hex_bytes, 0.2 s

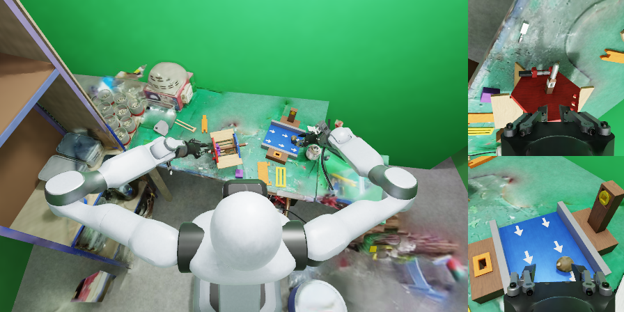R 340 1182 746, -45 76 47, 70 -2 71, 59. L -117 1094 639, 52 72 46, -43 -25 87, 19. Camera 1247, 1 88 48, 100 -1 0

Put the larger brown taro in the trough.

7E18588078067FF806575800800800800800800C82
